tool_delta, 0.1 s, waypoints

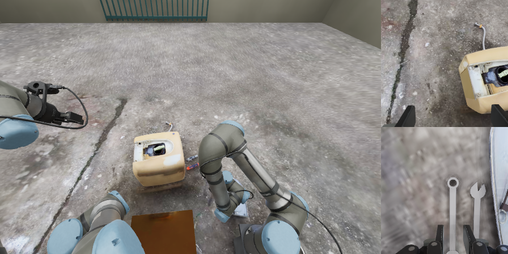R 228 1156 359, 0 100 0, 93 0 -36, 27. L -480 485 433, 3 89 46, 100 -4 1, 87. Camera 1191, 2 75 66, 100 -3 0

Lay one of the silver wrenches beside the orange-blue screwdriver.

R504500517500500500501 L500500500500500500501
